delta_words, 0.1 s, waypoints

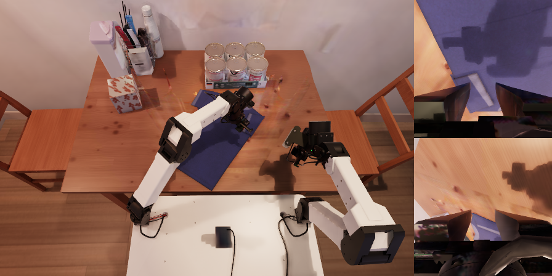R 340 815 422, 1 83 57, -49 50 -72, 35. L 117 891 550, 21 96 20, -68 0 74, 35. Camera 958, -1 88 48, 100 2 0

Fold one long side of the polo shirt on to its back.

R open 1 L right 11 down 3 away 7 tipaway 1 ccw 1 open 1
